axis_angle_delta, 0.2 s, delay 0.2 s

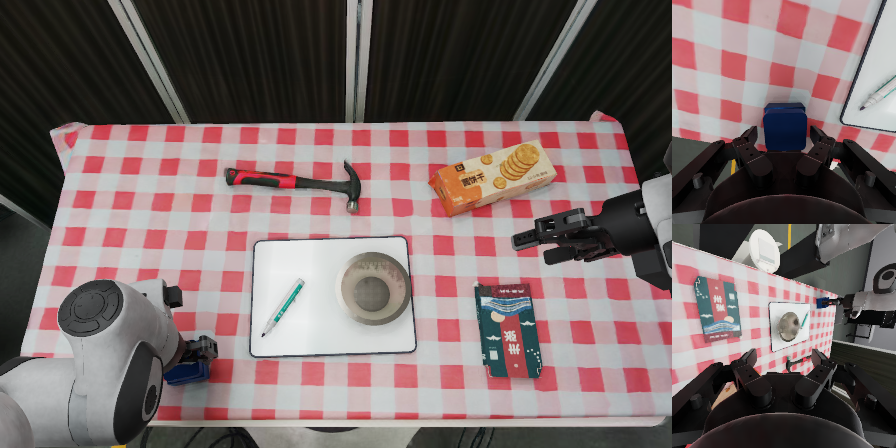R 427 -293 249, 0 67 -74, 1 74 67, 85. L 301 252 51, -6 0 -100, 19 -98 -1, 82. Camera 194 -18 897, 39 1 -92, -1 -100 -1

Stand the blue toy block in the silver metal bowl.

right position: 0.0 0.0 0.0; rotation: -0.71 0.45 0.54 0.1; gripper: 8.5
left position: 0.5 -0.1 0.4; rotation: -0.49 -0.60 0.63 0.7; gripper: 4.2
